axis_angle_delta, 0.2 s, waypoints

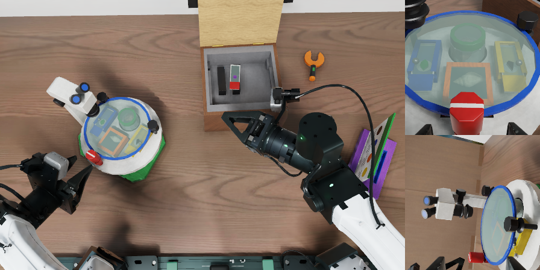R 286 -18 278, 54 82 -21, 10 -31 -95, 32. L 217 300 201, 80 -46 -39, -49 -87 2, 40. Camera 19 23 914, 35 2 -94, 0 -100 -2

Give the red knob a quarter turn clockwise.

right position: 2.8 -5.0 3.8; rotation: -0.62 -0.67 0.42 14.4; gripper: 3.3
left position: -1.0 -0.1 4.1; rotation: 0.08 0.50 0.86 13.5
